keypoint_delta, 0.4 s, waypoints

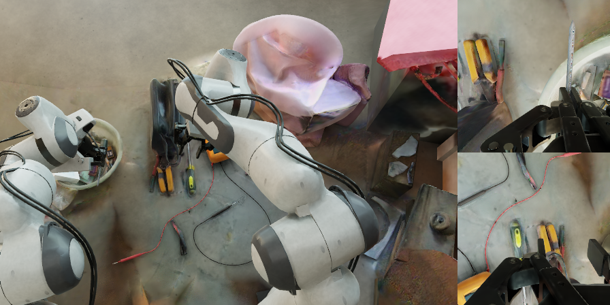R -115 1054 457, -37 86 -36, -93 -38 4, 50. L -409 1167 470, 24 97 -4, -97 24 3, 5. Camera 1315, 0 92 40, 100 0 0

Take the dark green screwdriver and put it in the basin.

R513496492512505505502506506 L464502547473502506464510509
